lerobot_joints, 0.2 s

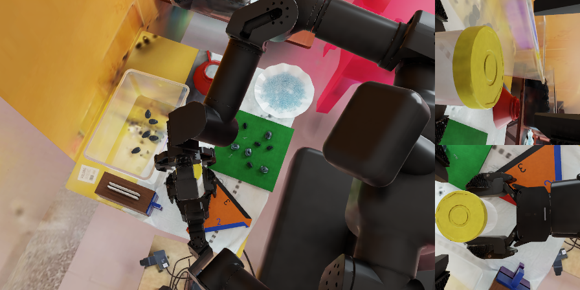R joints -96 -8 113 -92 -32 51 51, 432 28 142, 0 0 -100, 90 44 0, 82. L joints -12 21 -35 -62 16 -22 -39, 441 5 40, 45 -87 -21, -89 -46 0, 71. Camera 252 300 1317, 10 -29 -95, -95 -32 0
{"right_j1.pos": -96.4, "right_j2.pos": -8.0, "right_j3.pos": 112.7, "right_j4.pos": -91.5, "right_j5.pos": -31.9, "right_j6.pos": 51.1, "right_j7.pos": 51.4, "right_grip.pos": 100, "left_j1.pos": -12.0, "left_j2.pos": 21.2, "left_j3.pos": -35.1, "left_j4.pos": -62.4, "left_j5.pos": 16.2, "left_j6.pos": -22.4, "left_j7.pos": -38.7, "left_grip.pos": 86}

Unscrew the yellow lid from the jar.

{"right_j1.pos": -95.4, "right_j2.pos": -7.8, "right_j3.pos": 112.9, "right_j4.pos": -90.9, "right_j5.pos": -31.5, "right_j6.pos": 50.9, "right_j7.pos": 50.8, "right_grip.pos": 100, "left_j1.pos": -11.8, "left_j2.pos": 21.3, "left_j3.pos": -35.1, "left_j4.pos": -62.7, "left_j5.pos": 16.3, "left_j6.pos": -22.2, "left_j7.pos": -38.4, "left_grip.pos": 36}
